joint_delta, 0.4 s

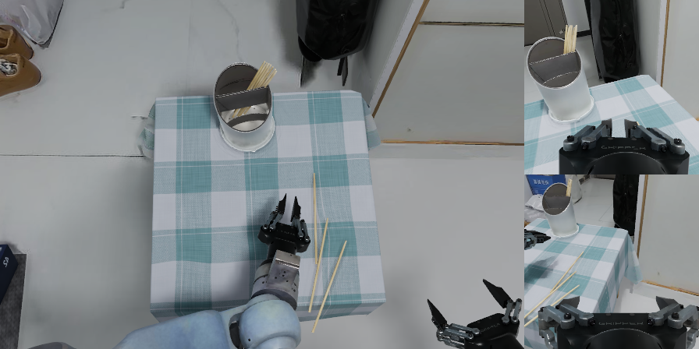R joints -112 76 71 136 19 -33 -38, 302 -320 172, 77 24 -59, 29 -96 -1, 103. L joints 27 -66 48 -107 -57 19 -67, 496 -52 112, 86 -18 -47, -28 -95 -14, 18. Camera 174 17 1129, 35 -1 -94, -4 -100 0

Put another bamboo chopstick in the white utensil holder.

L521443478481390592427502
